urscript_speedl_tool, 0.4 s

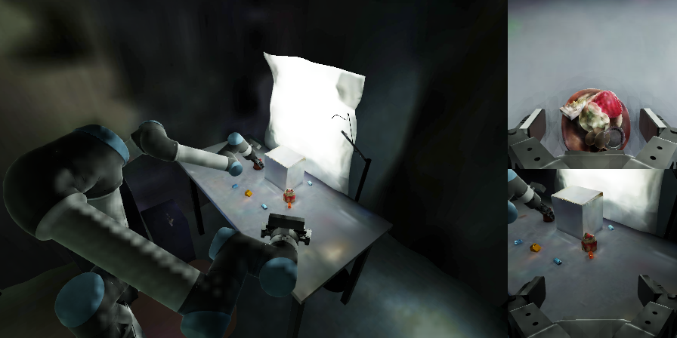R 102 581 537, 19 41 89, 98 1 -21, 85. L 24 847 1293, 47 81 35, 59 0 -81, 85. Camera 873, 0 57 82, 100 0 0

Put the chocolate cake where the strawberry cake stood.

speedl(in_tool([0.000, 0.000, 0.000, 0.00, 0.00, 0.00]), a=5) # right
rq_move(0) # right
speedl(in_tool([-0.003, -0.001, -0.166, 0.00, 0.00, 0.00]), a=5) # left
rq_move(0) # left
